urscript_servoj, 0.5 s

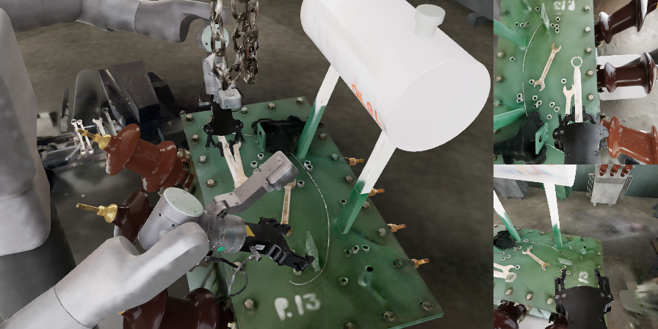R joints -6 20 -4 -126 31 62 -15, 459 -227 159, 80 10 -58, 14 -99 1, 70. L joints -66 46 77 -81 -16 26 -68, 450 149 76, -2 -42 -91, -100 4 0, 17. Camera 211 -718 812, 24 72 -66, 95 -32 0
servoj([-0.1065, 0.3452, -0.0628, -2.2013, 0.5470, 1.0736, -0.2553]) # right
rq_move(0) # right
servoj([-1.1512, 0.8007, 1.3518, -1.4162, -0.2864, 0.4475, -1.1955]) # left
rq_move(195) # left

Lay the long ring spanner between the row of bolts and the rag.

servoj([-1.0502, 1.0863, 1.2142, -1.6067, -0.5645, 0.8122, -0.8773]) # left
rq_move(255) # left
